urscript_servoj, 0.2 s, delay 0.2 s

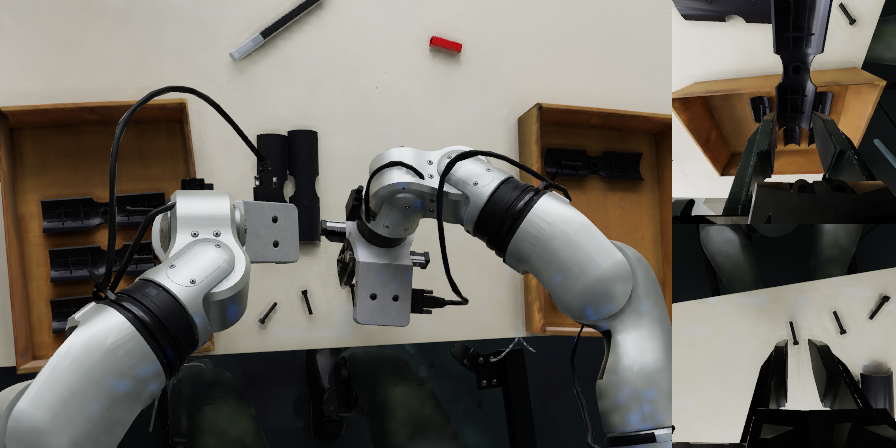R joints -93 -10 110 45 29 -41 73, 211 23 28, -44 3 -90, 8 100 0, 19. L joints -111 82 -110 -26 -37 45 -53, 240 195 92, 1 0 -100, -100 -2 -1, 32. Camera 161 223 847, 13 -21 -97, -2 -98 21
servoj([-1.6255, -0.1664, 1.9281, 0.7918, 0.4986, -0.7155, 1.2814]) # right
rq_move(196) # right
servoj([-1.9444, 1.4239, -1.9144, -0.4559, -0.6521, 0.7855, -0.9192]) # left
rq_move(156) # left

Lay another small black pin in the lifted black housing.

servoj([-1.5842, -0.1551, 1.9573, 0.7694, 0.4461, -0.6854, 1.2128]) # right
rq_move(201) # right
rq_move(189) # left
